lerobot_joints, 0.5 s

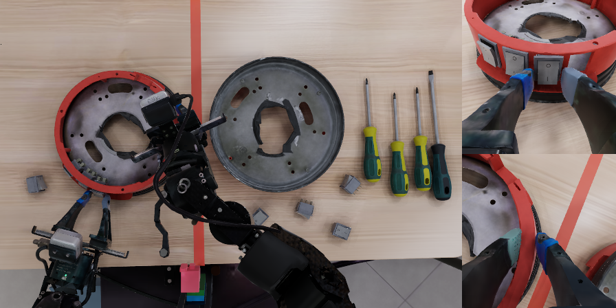R joints 33 2 -61 55 32 -26 -29, 376 38 70, 65 21 -73, 38 -92 8, 13. L joints 13 -41 49 70 -44 11 -44, 225 173 57, 92 -28 -29, -28 -96 1, 25. Camera 296 -39 808, 0 -4 -100, -2 -100 4
{"right_j1.pos": 32.6, "right_j2.pos": 2.3, "right_j3.pos": -60.7, "right_j4.pos": 55.0, "right_j5.pos": 32.2, "right_j6.pos": -25.9, "right_j7.pos": -29.4, "right_grip.pos": 14, "left_j1.pos": 12.9, "left_j2.pos": -40.9, "left_j3.pos": 49.5, "left_j4.pos": 70.4, "left_j5.pos": -44.0, "left_j6.pos": 10.8, "left_j7.pos": -43.9, "left_grip.pos": 27}

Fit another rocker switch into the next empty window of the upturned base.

{"right_j1.pos": 31.7, "right_j2.pos": 2.3, "right_j3.pos": -61.0, "right_j4.pos": 54.8, "right_j5.pos": 32.5, "right_j6.pos": -25.9, "right_j7.pos": -30.3, "right_grip.pos": 0, "left_j1.pos": 14.4, "left_j2.pos": -44.6, "left_j3.pos": 49.8, "left_j4.pos": 69.4, "left_j5.pos": -43.0, "left_j6.pos": 6.8, "left_j7.pos": -47.2, "left_grip.pos": 30}
